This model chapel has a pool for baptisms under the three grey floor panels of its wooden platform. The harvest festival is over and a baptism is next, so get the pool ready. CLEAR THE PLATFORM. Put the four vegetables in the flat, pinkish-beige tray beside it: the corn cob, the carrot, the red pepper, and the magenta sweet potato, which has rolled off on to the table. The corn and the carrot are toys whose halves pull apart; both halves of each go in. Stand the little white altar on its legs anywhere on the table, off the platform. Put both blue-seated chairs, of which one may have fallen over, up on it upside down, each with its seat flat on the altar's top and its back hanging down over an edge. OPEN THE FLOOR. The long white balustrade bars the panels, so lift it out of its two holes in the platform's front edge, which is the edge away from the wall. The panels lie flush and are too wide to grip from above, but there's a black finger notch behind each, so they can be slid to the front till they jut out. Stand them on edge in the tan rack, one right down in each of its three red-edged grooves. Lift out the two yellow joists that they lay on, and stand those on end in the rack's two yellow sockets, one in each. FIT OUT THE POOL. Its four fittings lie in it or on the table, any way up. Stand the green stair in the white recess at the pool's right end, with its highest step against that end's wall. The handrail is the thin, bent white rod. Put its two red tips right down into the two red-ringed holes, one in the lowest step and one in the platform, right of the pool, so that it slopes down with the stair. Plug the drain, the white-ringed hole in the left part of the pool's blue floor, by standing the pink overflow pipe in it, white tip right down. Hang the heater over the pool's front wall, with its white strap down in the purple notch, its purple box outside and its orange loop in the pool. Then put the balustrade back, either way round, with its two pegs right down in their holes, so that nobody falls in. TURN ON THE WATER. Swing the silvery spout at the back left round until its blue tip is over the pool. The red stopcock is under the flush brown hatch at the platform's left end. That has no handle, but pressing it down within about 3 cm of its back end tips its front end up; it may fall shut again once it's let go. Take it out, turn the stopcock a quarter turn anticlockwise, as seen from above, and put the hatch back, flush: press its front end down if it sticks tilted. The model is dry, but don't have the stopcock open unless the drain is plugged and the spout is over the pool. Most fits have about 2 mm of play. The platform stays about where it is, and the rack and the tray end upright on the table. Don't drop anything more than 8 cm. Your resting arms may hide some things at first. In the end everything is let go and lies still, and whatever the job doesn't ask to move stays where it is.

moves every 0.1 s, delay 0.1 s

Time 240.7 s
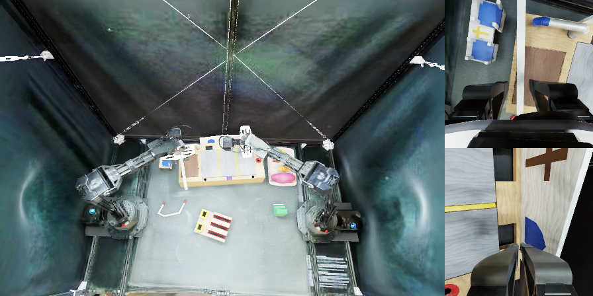C565 R537780389501592540504540408000 L458773360499599514402502478028

R500495500
R500496500
R500495500
R500503500
R501510500
R500512500
R499509500
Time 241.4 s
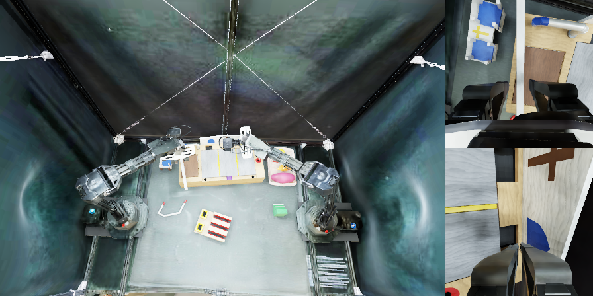C565 R537782389500592540504540409000 L458772360499599514402502479028

R499509500
R500511499
R500512500
R500512499
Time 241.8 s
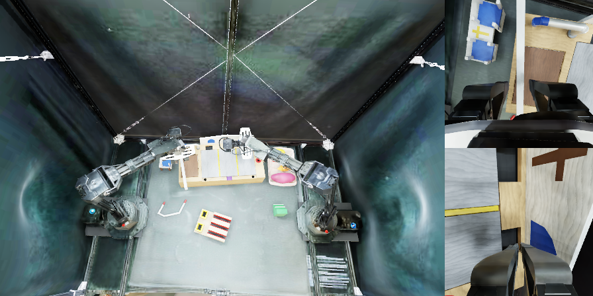C565 R537785389500591541503541409000 L458772360499599514402502479028

R500511500
R500511499
R500509499
R500506500
